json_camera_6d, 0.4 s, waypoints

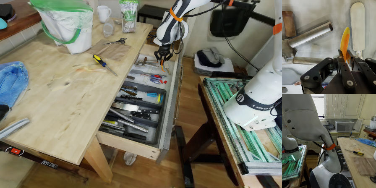R 153 -228 1007, -5 67 74, 99 12 -3, 15. Camera 448, 6 -65 -75
{"arm": {"position": [0.153, -0.228, 1.007], "rotation": [0.107, -0.729, 0.676, 0.993, 0.115, -0.033], "gripper": 0.015}}

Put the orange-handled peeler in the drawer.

{"arm": {"position": [0.146, -0.221, 1.036], "rotation": [0.111, -0.745, 0.658, 0.992, 0.123, -0.028], "gripper": 0.000}}
